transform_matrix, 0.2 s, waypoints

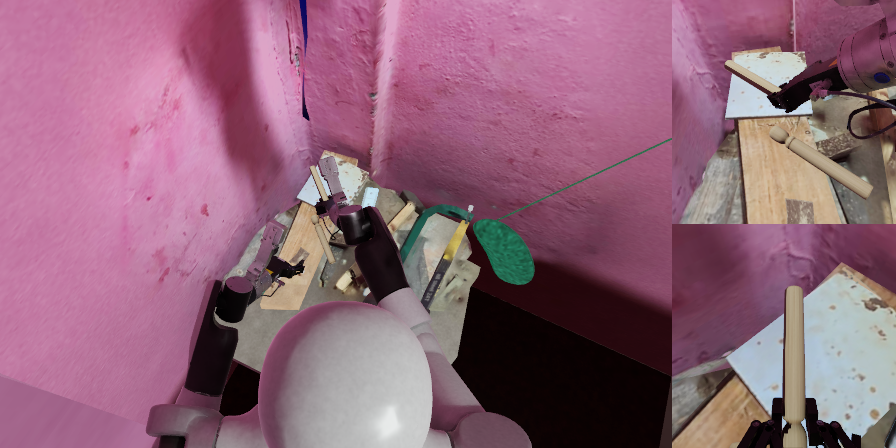R 661 54 80, 66 28 -70, 41 -91 1, 19. L 472 141 103, 69 -33 -64, -43 -90 0, 69. Camera -32 15 1273, 46 1 -89, 6 -100 2
right matrix: 0.635 0.405 0.657 0.661 0.288 -0.914 0.285 0.054 0.717 0.008 -0.698 0.080; gripper: 0.019
left matrix: 0.578 -0.433 0.692 0.472 -0.277 -0.901 -0.333 0.141 0.767 0.001 -0.641 0.103; gripper: 0.069

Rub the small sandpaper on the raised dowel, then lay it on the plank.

right matrix: 0.640 0.400 0.656 0.663 0.287 -0.916 0.279 0.056 0.713 0.010 -0.701 0.074; gripper: 0.000
left matrix: 0.570 -0.417 0.708 0.459 -0.263 -0.909 -0.323 0.154 0.779 -0.002 -0.628 0.116
